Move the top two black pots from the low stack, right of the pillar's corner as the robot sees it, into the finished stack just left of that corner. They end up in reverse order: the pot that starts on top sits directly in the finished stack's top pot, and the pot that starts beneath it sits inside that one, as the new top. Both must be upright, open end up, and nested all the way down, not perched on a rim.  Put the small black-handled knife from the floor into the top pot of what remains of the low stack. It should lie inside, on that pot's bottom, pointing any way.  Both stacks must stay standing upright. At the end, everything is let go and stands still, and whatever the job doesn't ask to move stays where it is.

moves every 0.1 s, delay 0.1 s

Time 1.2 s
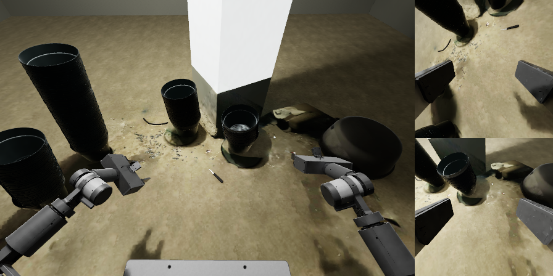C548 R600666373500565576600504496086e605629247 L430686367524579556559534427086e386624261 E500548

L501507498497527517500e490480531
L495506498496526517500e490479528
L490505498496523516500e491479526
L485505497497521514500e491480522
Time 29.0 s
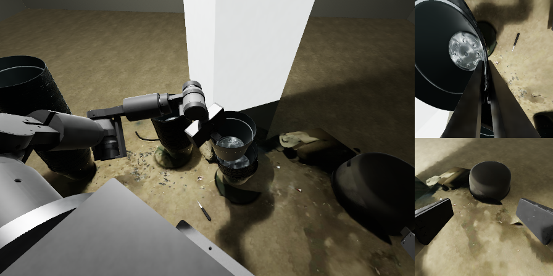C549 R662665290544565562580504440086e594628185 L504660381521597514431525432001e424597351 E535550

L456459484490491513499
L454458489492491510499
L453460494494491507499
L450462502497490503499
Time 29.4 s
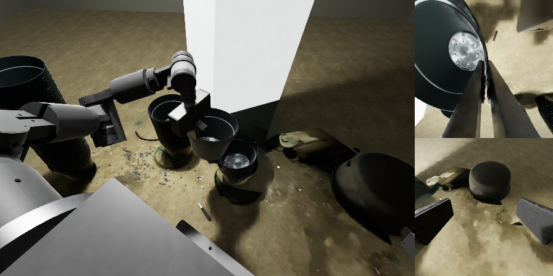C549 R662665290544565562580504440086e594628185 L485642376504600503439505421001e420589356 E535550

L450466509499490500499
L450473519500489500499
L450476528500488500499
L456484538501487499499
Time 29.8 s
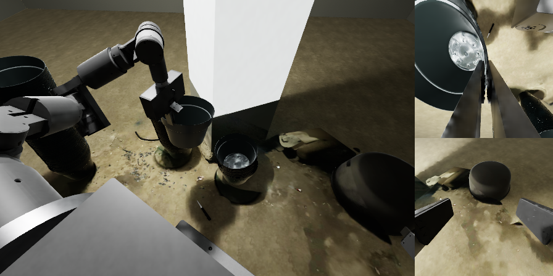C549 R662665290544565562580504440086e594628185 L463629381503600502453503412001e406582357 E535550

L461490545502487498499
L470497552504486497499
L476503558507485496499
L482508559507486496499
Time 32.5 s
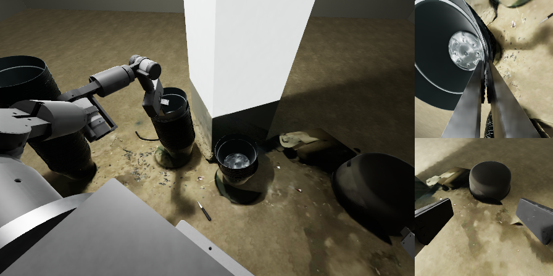C549 R662665290544565562580504440086e594628185 L443669433509597520496521402001e410587355 E535550

L502515499
L501513500
L500507500500500500524
L501501500500500500524
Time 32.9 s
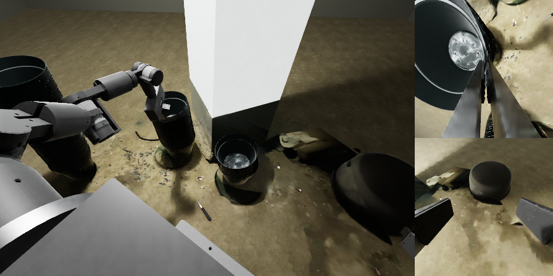C549 R662665290544565562580504440086e594628185 L444675433509597520496521402008e412589355 E535550

L500500500500500500509
hold
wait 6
L499492500
L499483500
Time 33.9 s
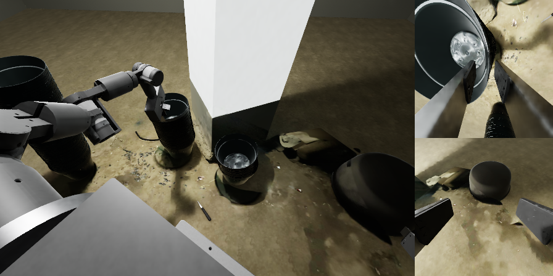C549 R662665290544565562580504440086e594628185 L444674433509597520495521402025e411589355 E535550

L501473494499497500500
L505464488499494500500
L512482477499484499500
L518502468498475498500
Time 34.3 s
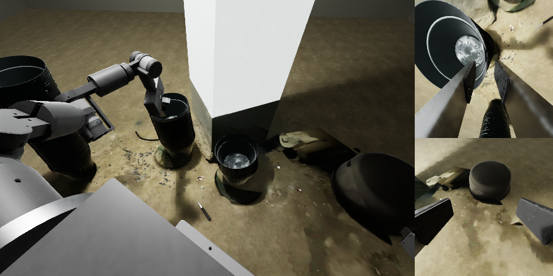C549 R662665290544565562580504440086e594628185 L446663429508597521505520402025e407588354 E535550

L521512462497475499507
L524514461497475499507
L525517459497474498505
L524518460497474498500
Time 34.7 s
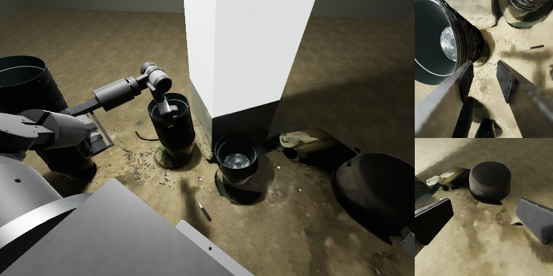C549 R662665290544565562580504440086e594628185 L455667413504598519544515412032e408598349 E535550

L525523460497474498505
L526526460498474498500
L526531459498474499500
L525535459497474498500
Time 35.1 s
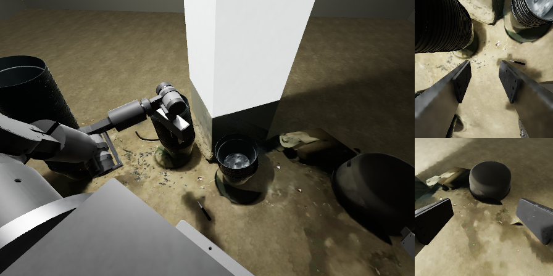C549 R662665290544565562580504440086e594628185 L468679394499599515580510441038e417611339 E535550

L525539460497475498500
L525541461497475498500
L524543462497476498500
L523545464498477498500
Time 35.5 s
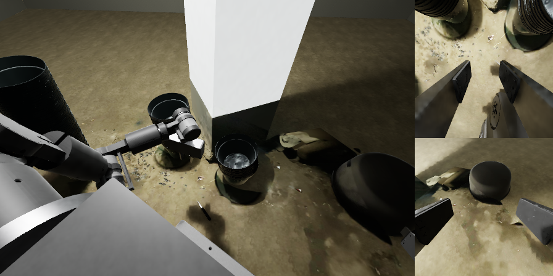C549 R662665290544565562580504440086e594628185 L477694380498599510596505471038e426619329 E535550

L522546465498477498505
L521546466497478499505
L522547466498478498500
L522547467498477498500
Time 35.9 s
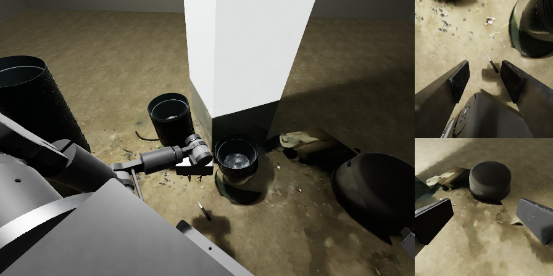C549 R662665290544565562580504439086e594628185 L486714365497600506600503506043e437623319 E535550

L518549471497477498500
L516549475498478498500
L515551482499482498500
L510552488501487496500
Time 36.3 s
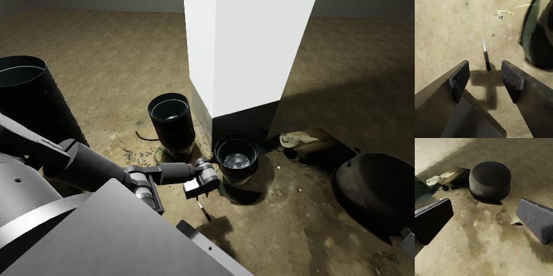C549 R663665290544565562579504439086e594629185 L493736353498600502592501540043e450621317 E535550

R500503500 L509531497500493499500
L502526501499495499500e505518512
R500496501 L503520503499496500500e500520511
R500495500 L500526498499494500500e498523508
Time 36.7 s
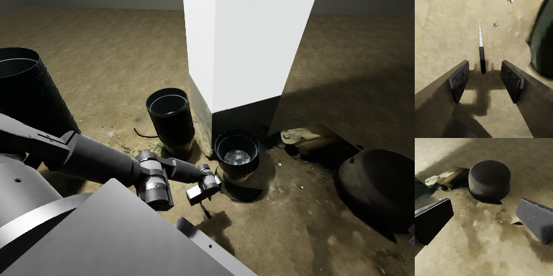C549 R661655289545565562579504439086e594625185 L494738350501600502587498550043e458610321 E535550

R499492500 L500521500499496500500
R499493499 L500516500499498501500
R499491500 L502515501499496500500
R499491499 L500511500e496512504
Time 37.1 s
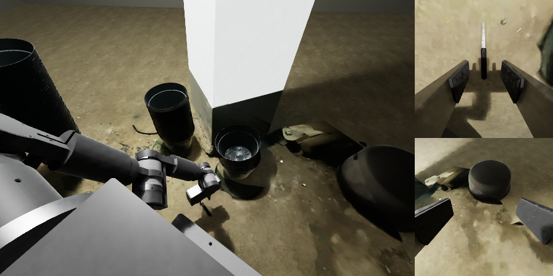C549 R663650286545565562579504438086e597626184 L496740348500600500584500555043e460611320 E535550

R499492499 L500504500e496505504
R500492500
R500493500
R500495499
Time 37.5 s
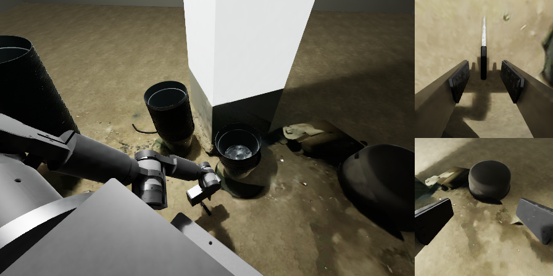C549 R663646290545564562579504439086e598626189 L496739351501600500583500556043e459612323 E535550

R500498499
R500499500
hold
hold
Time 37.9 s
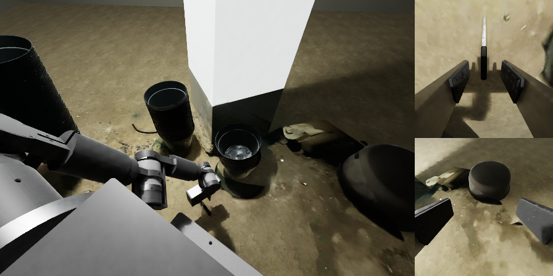C549 R663646289545565562579504439086e599627189 L496739351501600500583500556043e459612323 E535550

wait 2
L498509502
L497517504501501500500
L496523504
L496525503
L498523502500501500494
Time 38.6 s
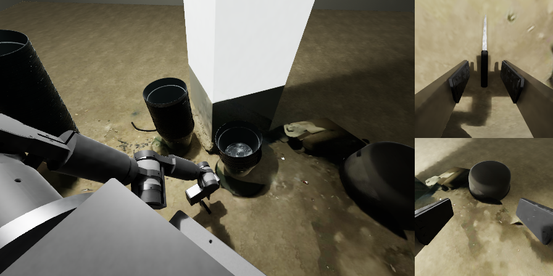C550 R661642286545565562579504439086e599627188 L493741349500600500583499556043e457614320 E535550

R500496500 L500520501500501500494
R500493500 L500517500
R499492500 L500516500
R499493499 L500509500e496511502
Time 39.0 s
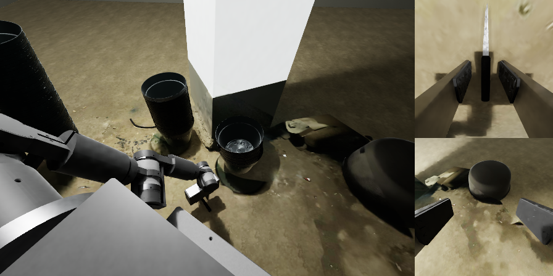C550 R665635289545565562579504439086e604625193 L496742352500600500583500555038e460613324 E535550

R500493499 L500503500e496505502
R500493500
R500494500
R500496500
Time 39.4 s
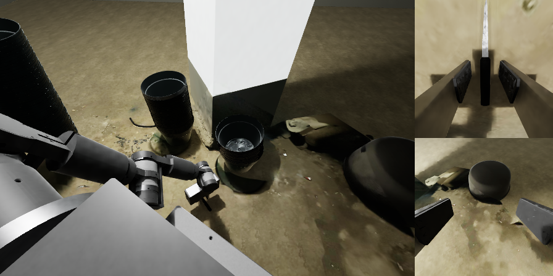C550 R662629286545565562579504438086e603621191 L494738349501600500584499555038e456611321 E535550

hold
hold
hold
hold
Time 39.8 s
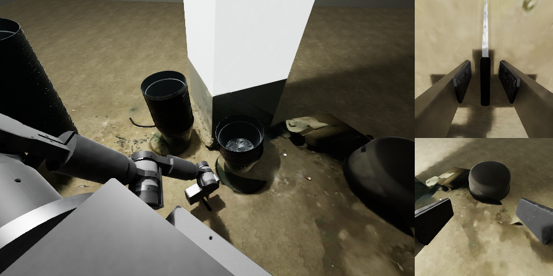C550 R662628286545565562579504439086e603621192 L494738349501600500584499555038e456611321 E535550

hold
L500501500500500500462
L500501500500500500462
L500501500500500500486
L500501500500500500487
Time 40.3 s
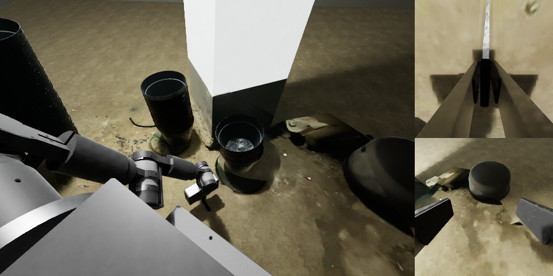C550 R662628286545565562579504439086e603621192 L493738349500600500583500555013e456611321 E535550

L501500500500500500487
L500500500500500500487
L500493500
L500485500
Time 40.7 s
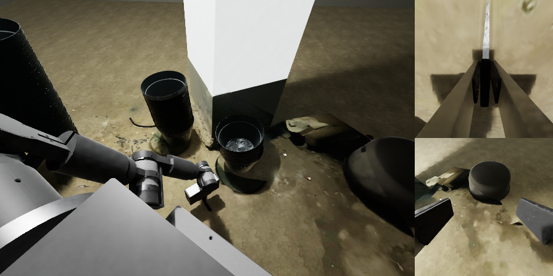C550 R662628286545565562579504439086e603621192 L494737349501600500584499555013e454612321 E535550

L495469500
L497454500
L499447500500502500490
L501444502501505500490
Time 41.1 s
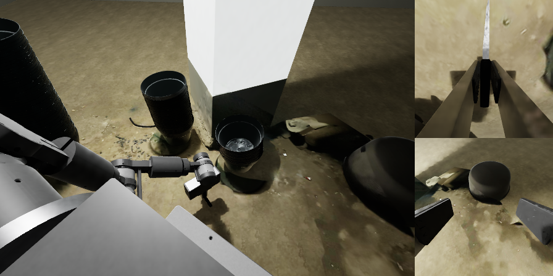C550 R662628286545565562579504439086e603621192 L494721350501600500584499555013e438619320 E535550

L502442505503515499490
L504442507504524499490
L505444508504525499490
L506442510505526498490
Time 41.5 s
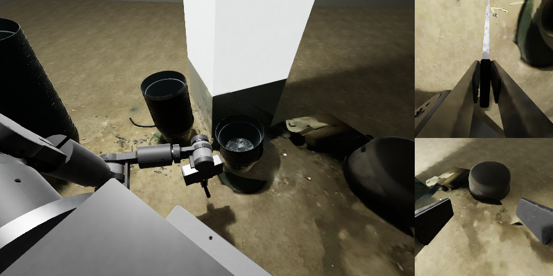C550 R662628286545565562579504439086e603621192 L495696352503600505595496531013e430618326 E535550

L506443511505526498490
L507444512505526499490
L510452515505526499490e504483520
L512459519504526499490e505482519
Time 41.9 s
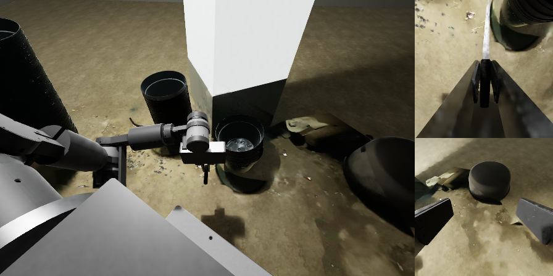C550 R662628286545565562579504439086e603621192 L499672356508599510599493491013e428610335 E535550

L518467525504526498490
L522473530505526498490
L525484536505525498490
L528494539504525498490
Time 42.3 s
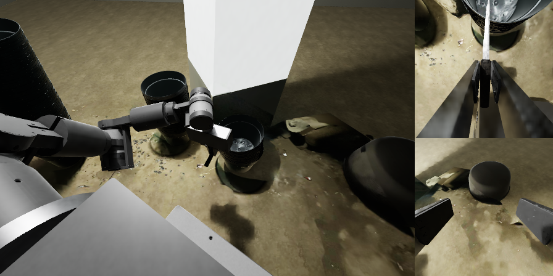C550 R662628286545565562579504439086e603621192 L506659367515598512587493451013e432601344 E535550

L526497536504521498490
L523497531503517498490
L515498520502512499490
L510499512502507499490
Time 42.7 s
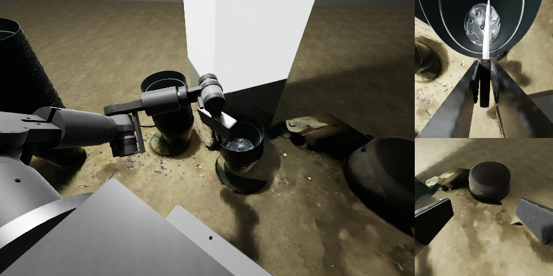C550 R662628286545565562579504439086e603621192 L516658382520597512568495427013e438592348 E535550

L505500506501504499490
L502500502
hold
hold
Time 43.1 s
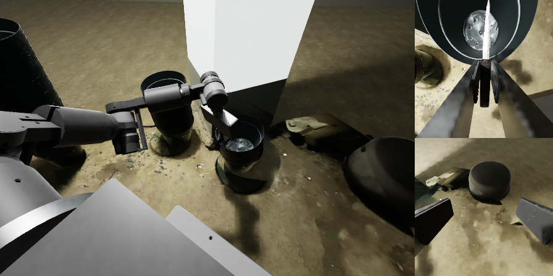C550 R662628286545565562579504439086e603621192 L518658384522597512564495424013e439591349 E535550

hold
B506499500
B511498500
B515498500
B519497500
B519497500
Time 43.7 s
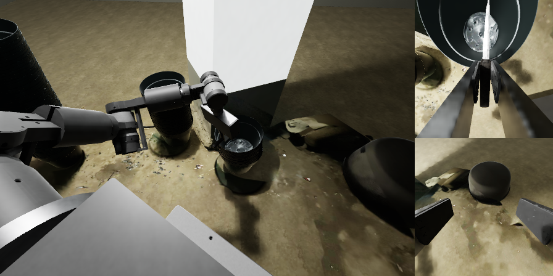C549 R664629288545565562579504439086e606621194 L520658386522597512565495424013e441591351 E535550

B519497500
B519497500
B519497500
B520497500
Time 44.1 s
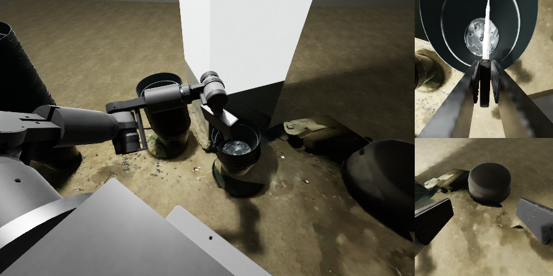C549 R667628289544565562579504439086e608621194 L521657386521597512565495424013e443590350 E535550

B520497500
B520497500
B519497500
B519497500
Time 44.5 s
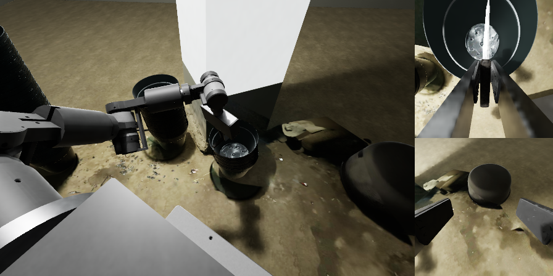C550 R661627283545565561578504438086e601620189 L517656382522597512564495423013e438589348 E535550

B519497500
B519498500
B520498500
B520498500
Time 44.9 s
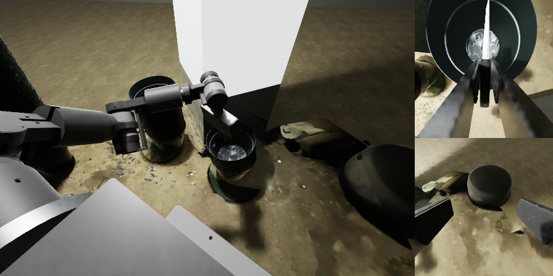C550 R663631290545565562579504439086e604624195 L518661387522597512565495424013e440594351 E535550

B520497500
B519497500
B519497500
B514498500
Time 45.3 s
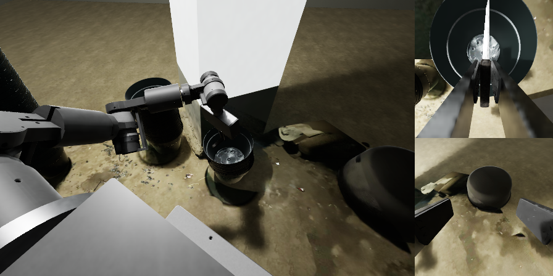C550 R666631290545565562579504439086e607624195 L521661387522597512565495424013e442594351 E535550

B509498500
B505499500
hold
hold
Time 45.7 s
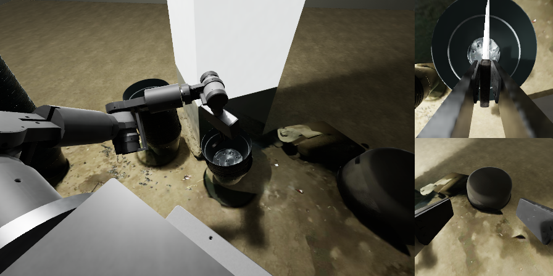C550 R665630293544565562579504439086e607623199 L520659390521597512565495424013e442593354 E535550

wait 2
L501508500
L503517501
L505532502
L506542503
L506544502
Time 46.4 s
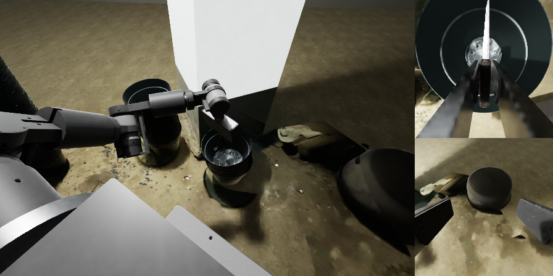C550 R665630293544565562579504439086e607623198 L522669391522597512565495424013e444594352 E535550

L507545502
L507543502
L506541501
L503532501
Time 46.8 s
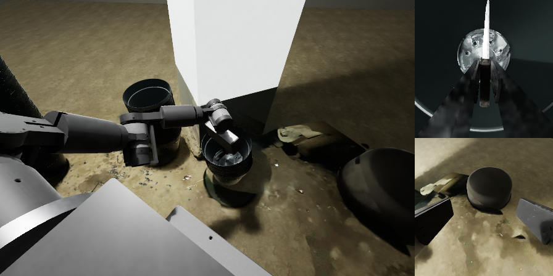C550 R665630293544565562579504439086e607623198 L524688392521597512565495424013e452597347 E535550

L502523501
L503519501
L502518500e524495493
L501516500e511507498
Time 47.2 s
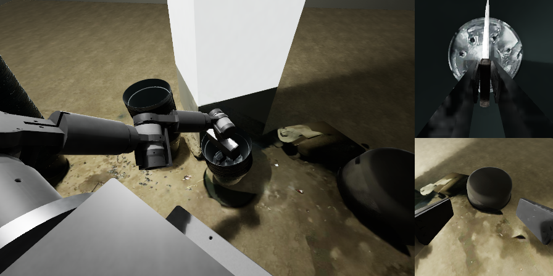C550 R665630293544565562579504439086e607623199 L525698392521597512565495424013e462594343 E535550

L504514500
L501509501
L500503501
R499496499
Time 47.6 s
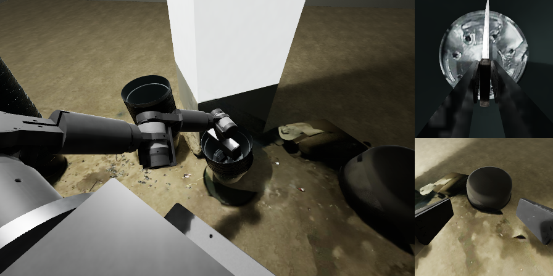C549 R667626293544565562580504440086e610622200 L527698391521597512566495425013e466592341 E535550

R499496500
R500498500
hold
hold
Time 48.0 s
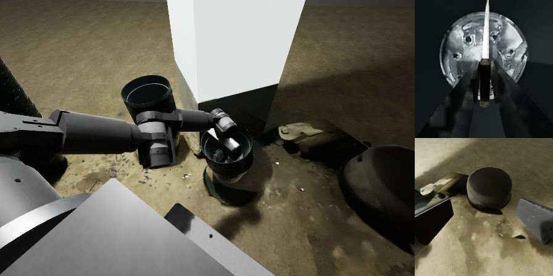C549 R666626293544565563580504440086e611622200 L527698391522597512566495425013e466592341 E535550

L500501500500500501522e508494498
L500501500500500501522e508494498
L501500500500500500510
hold
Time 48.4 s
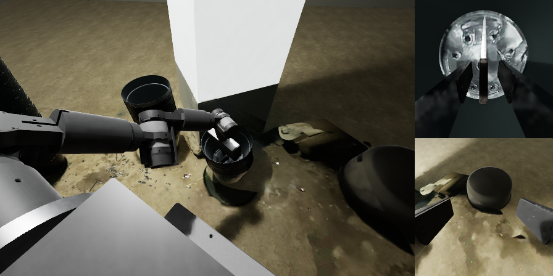C549 R666625293544565562580504440086e611621200 L527698391521597512565495425034e468590341 E535550

hold
hold
L499493500
L498485499
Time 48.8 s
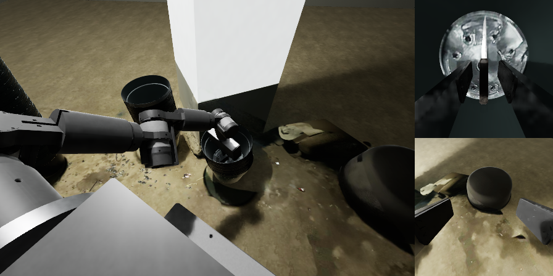C549 R666625293544565562580504440086e611621200 L528697391522597512565495425034e466591341 E535550

L494471499
L490460499
L491451499
L491448499
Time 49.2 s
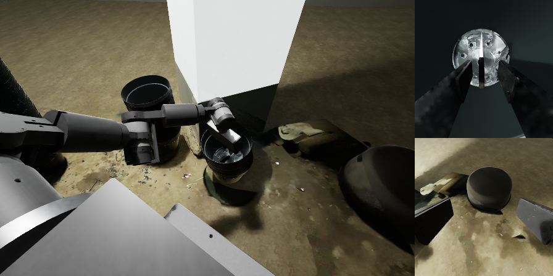C549 R666625293544565562580504440086e611621200 L526682390522597512565495424034e452595347 E535550

L491445499
L493445499
L494454499
L495462499e497492505
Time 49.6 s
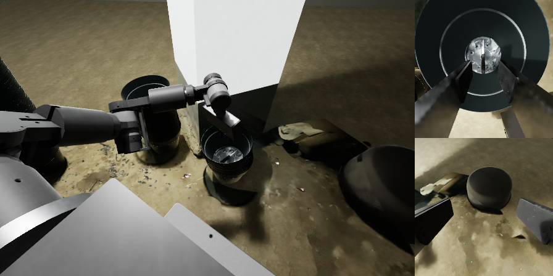C549 R666625293544565562580504440086e611621200 L522659389521597512565495424034e445591352 E535550

L496474500e500496502
L498484500
L499493501
hold
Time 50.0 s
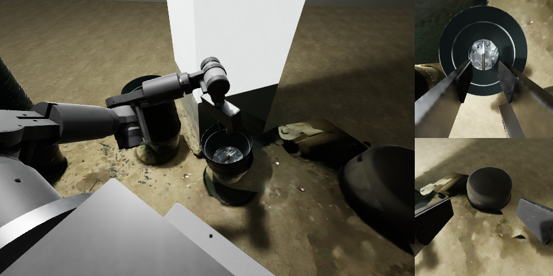C549 R666625293544565562580504440086e611621200 L521649388521597512565495424034e444589354 E535550

hold
hold
hold
hold
hold
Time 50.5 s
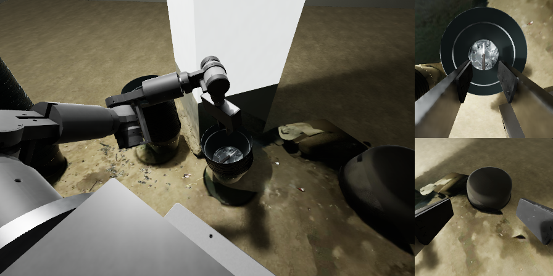C549 R666625293544565562580504440086e611621200 L521648389521597512565495424034e444588354 E535550

hold
hold
hold
hold
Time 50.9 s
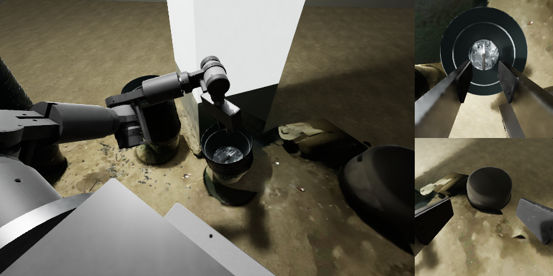C549 R666625293544565562580504440086e611621200 L521648389521597512565495424034e444588354 E535550

hold
hold
hold
hold
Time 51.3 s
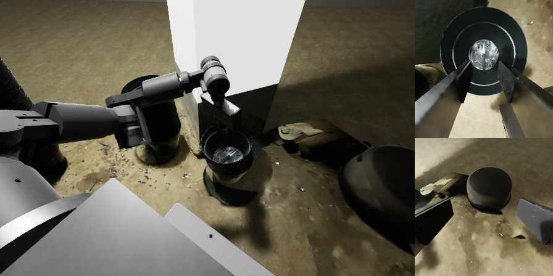C549 R666625293544565562580504440086e611621200 L521648389521597512565495424034e444588354 E535550

done
